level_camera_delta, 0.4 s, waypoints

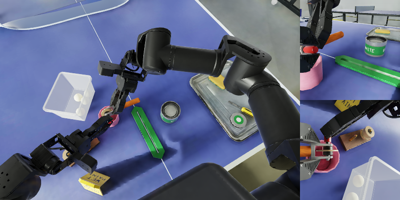R -153 659 274, -43 79 -44, -38 29 88, 33. L -170 649 220, 52 45 73, -23 89 -38, 15. Camera 756, 0 90 43, 100 0 0

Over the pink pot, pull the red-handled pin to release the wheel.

R500500500501500500467 L508496486500500501485
